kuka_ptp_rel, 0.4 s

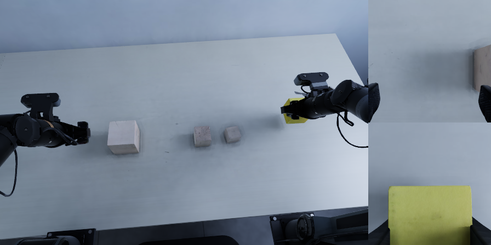R joints -15 96 -50 14 29 -28, 343 -378 78, 37 1 -93, 0 -100 -1, 53. L joints -1 77 -42 -2 39 1, 282 298 137, 38 0 -92, 0 -100 0, 99. Camera 8 3 694, 46 -3 -89, -7 -100 0

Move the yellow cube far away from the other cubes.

R: PTP_REL {A1 -11.85, A2 10.47, A3 -9.02, A4 6.37, A5 1.71, A6 -16.32}
R: GRIP(41.7)
L: GRIP(99.8)
